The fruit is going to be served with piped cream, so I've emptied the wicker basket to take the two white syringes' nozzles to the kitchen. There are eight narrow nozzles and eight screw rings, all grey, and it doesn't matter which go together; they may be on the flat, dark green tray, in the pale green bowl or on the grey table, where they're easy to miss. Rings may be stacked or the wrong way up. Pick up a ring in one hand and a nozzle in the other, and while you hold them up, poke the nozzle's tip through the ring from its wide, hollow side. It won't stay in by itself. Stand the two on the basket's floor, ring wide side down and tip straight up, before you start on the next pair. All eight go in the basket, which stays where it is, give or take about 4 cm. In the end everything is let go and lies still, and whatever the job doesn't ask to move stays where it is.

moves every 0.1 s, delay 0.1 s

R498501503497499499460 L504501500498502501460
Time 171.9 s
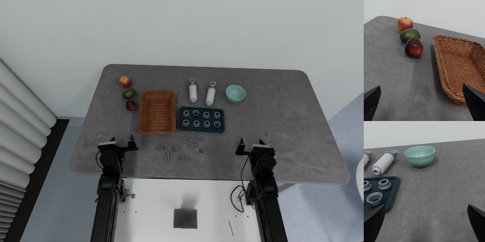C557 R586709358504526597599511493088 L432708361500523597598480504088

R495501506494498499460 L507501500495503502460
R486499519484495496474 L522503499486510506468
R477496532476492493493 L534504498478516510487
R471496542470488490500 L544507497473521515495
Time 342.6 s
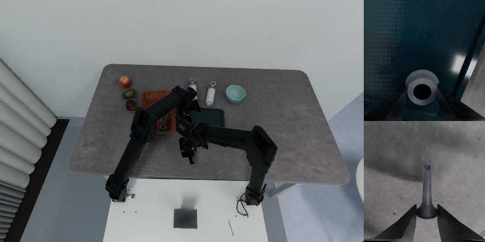C557 R502730350466594505526514404021 L508736398514599503522500403031

R497486512526453513490 L499481499
R497486513530454512490 L496474490500504496490
R497485514532455512490 L493473480499508492490
R497485514536456511490 L490464467501515485490
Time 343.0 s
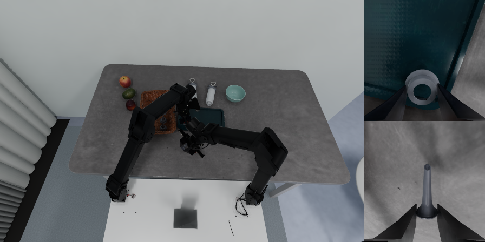C557 R503726354450586508567544440021 L507728395516599503520499402031

R496484513538457511490 L488457459503519480490
R496483514541459509490 L488449455507522476490
R496482515543460509490 L489448454509523475490
R497482515546461508490 L490454457510522477490
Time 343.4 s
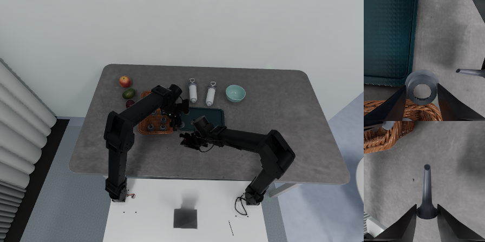C557 R504723358436576513577564503021 L500711379540592500499501400031

R497481514548462507490 L491457459510520480490
R496480514551465506490 L495472473507514486490
R496480514552466505490 L499484485504509492490
R497480514553468504490 L500496494501505497490
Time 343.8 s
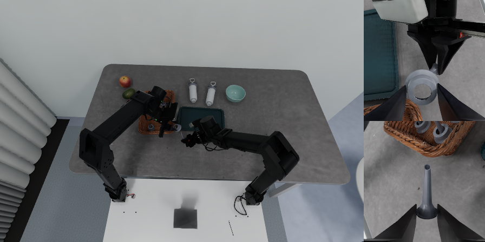C557 R504720362425563520558547567021 L497697367560580499481513403031

R497479513554470503490 L501498496
R497482510546476502490 L501499497
R497485508536482502490 L501499497
R498489505521490502490 L501499498
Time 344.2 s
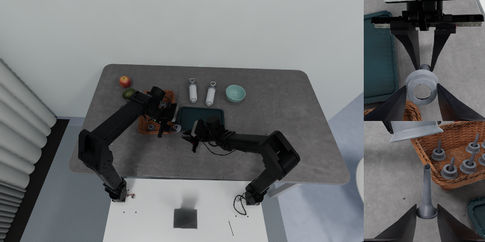C557 R504715367417550526530500595021 L497697366561580498479514403031

R498492502511495502490 L501499498
R498493500505497502490 L501499498
R498494500503498502490
R498494500502498502490
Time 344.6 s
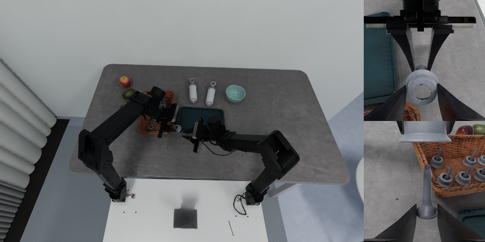C557 R504714367416547527525488596021 L497696366561579498478514404031

R498494500502498502490
R499495500502499502490
R499496500
R499498500
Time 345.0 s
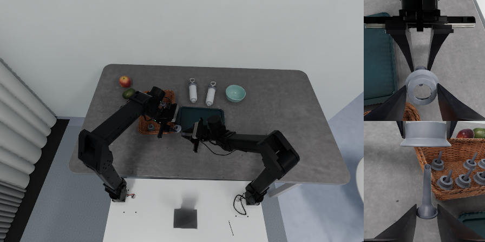C557 R504713367415545527523487596021 L497696365561579497478514404031

hold
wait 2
R499497499
R498494498
R497490497
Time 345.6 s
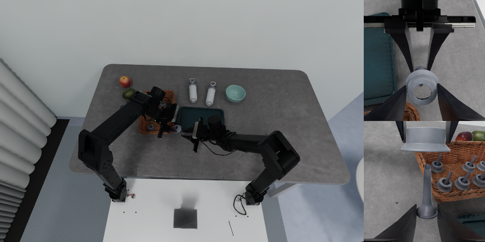C557 R503712367414544527523486596021 L497696365561579497478514404031

R495487497
R493483499
R491481501
R491482502
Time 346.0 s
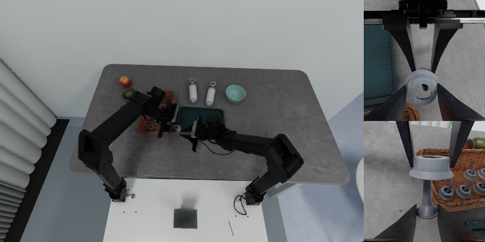C557 R501707366414544526522486597021 L497696365561579497478514404031

R492485501
R496492501
R499497502
R501499502
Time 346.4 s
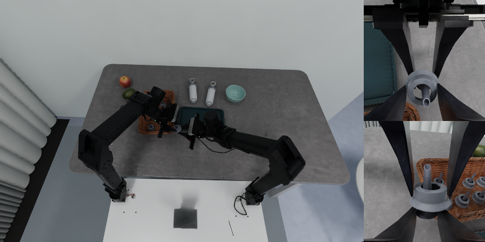C557 R498702366414544526522487597021 L497696365561579497478514404031

R500499502
R500499503
R500499503
R500499503
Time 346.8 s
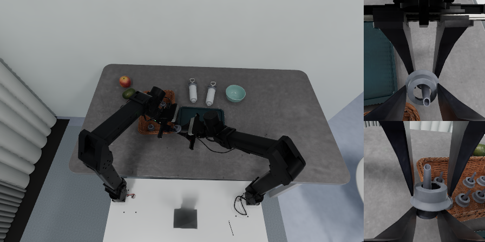C557 R498702366414544526522487597021 L497696365561579497478514404031

hold
hold
hold
hold
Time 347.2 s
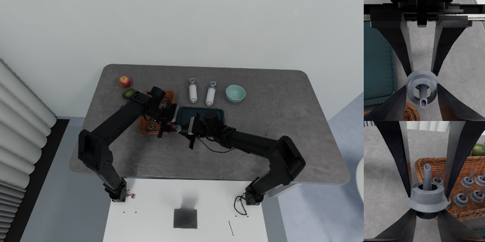C557 R498701366415544527523487596021 L497696365561579497478514404031

L500500500500500500514
L500500500500500500509
L498496499501499503507
L495491498502498506500
L494492499502498507500
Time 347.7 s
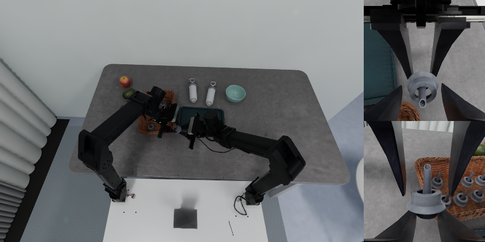C557 R498702366415545527523487596021 L497695365560580498477515404040

L494496500501498506500
L496501500500498504500
L497502501
L498502501
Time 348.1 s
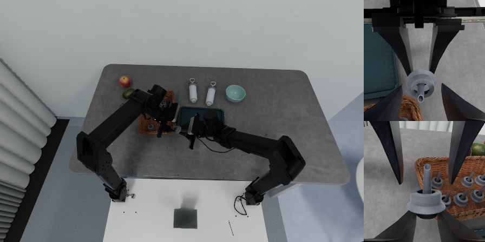C557 R498702366415545527523487596021 L496693365556583500477516404040

L498502501
L498502501
L498502501
hold
hold
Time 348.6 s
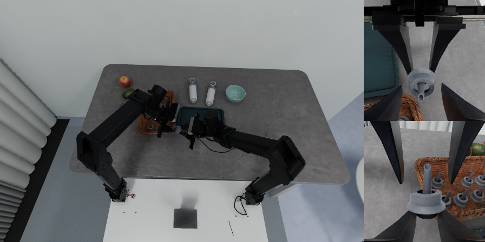C557 R498702366415545527523487596021 L495693365555583500478515404040

hold
L500500500500500500460
L500500501500500500460
L500500500500500500474
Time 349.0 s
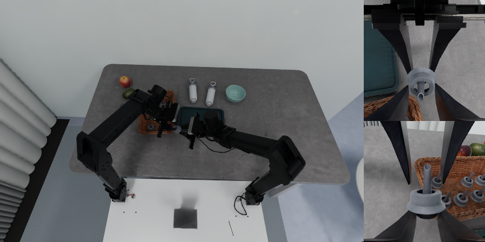C557 R498702366415545527523487596021 L495693365555583501478515404016

L500500500500500500494
L500500500500501500495
L500500500500500500495
L500500500500500500495
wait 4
R500500500500500500515
R500500500500500500515
R500500500500500500512
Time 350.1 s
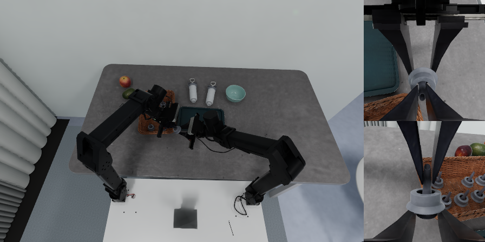C557 R498702366415545527524487596027 L495693365555583501478515404005

hold
hold
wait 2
L498497501
L496494501499499500495
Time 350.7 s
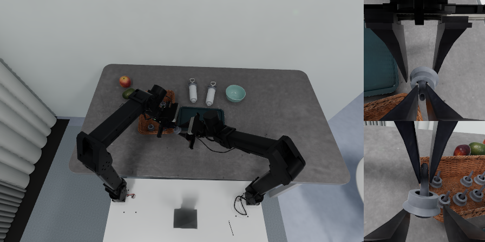C557 R498702366415545527524486596034 L495693365555583501478515404005

R500499499 L484494510495489504495
L474496518490479507495
R514496496 L465512531485465512495
R526493492 L462525539482455515495
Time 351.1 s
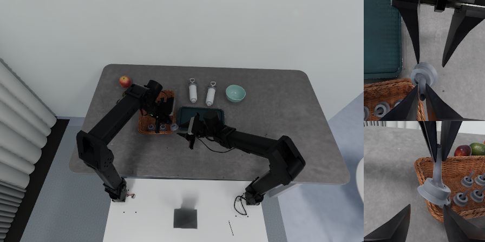C557 R499701366415544527523487596034 L489692371550587504495507400005

R546490486 L460533543482449516495
R559490481 L459533544484447516495
R540495485 L459534545488446515495
R516502490 L459537545490446516495
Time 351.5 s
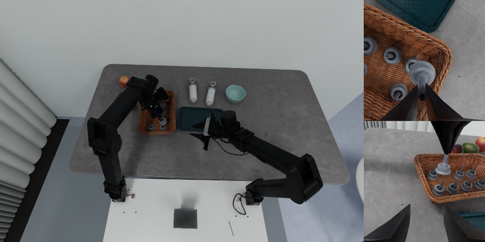C557 R515695362414543529525486596034 L474704387526596509554493416005

R504507495 L466544538493454513495
R503504497 L473550530496462511495
R502503498 L485542518499478506495
R501503498 L493533509500489503495
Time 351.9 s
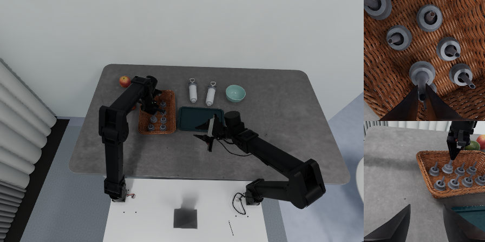C557 R517696361414544527524486596034 L462721400506600508590498456005

R501503498 L498518504501496501495
R501502498 L499510503
R501502498 L499504502
L499503501
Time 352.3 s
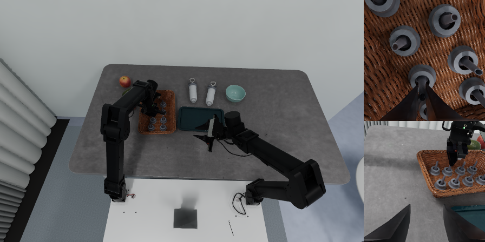C557 R517696360414544527524487596034 L462727401504600508592499462005

L498503501
L498503501
L499502500
hold
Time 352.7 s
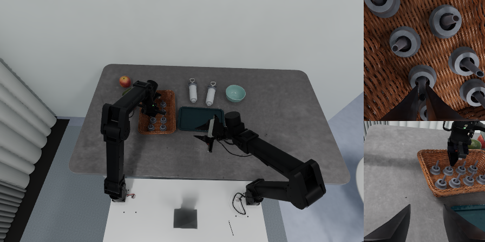C557 R518696360415544527523487596034 L462728402504600508593499462005

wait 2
L499500500500500501535
L499500500500500501535
L500500500500500500526
L501500500500500499507
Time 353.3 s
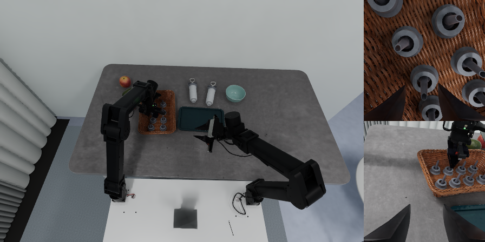C557 R518696360415544527523487596034 L461728402503600509593501462036

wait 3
L500499500
L500498500
L499488495
L498477490
L492467470
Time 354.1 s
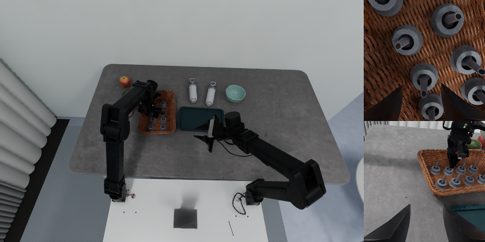C557 R518696360415544527523487596034 L461726401503600509593501462039

L488465453
L484467441
L483471438
L485477445
